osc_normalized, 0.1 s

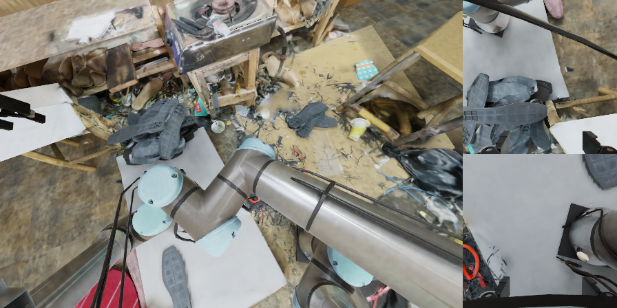R 84 169 240, -2 6 -100, -25 97 6, 88. L 190 608 504, 16 6 -98, -34 94 0, 88. Camera 73 -4 802, 33 15 -93, 18 -98 -9

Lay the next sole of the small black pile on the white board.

[0.158, -0.022, -0.023, -0.019, -0.001, -0.053, -1.00, 0.000, 0.000, 0.000, 0.000, 0.000, 0.000, -1.00]
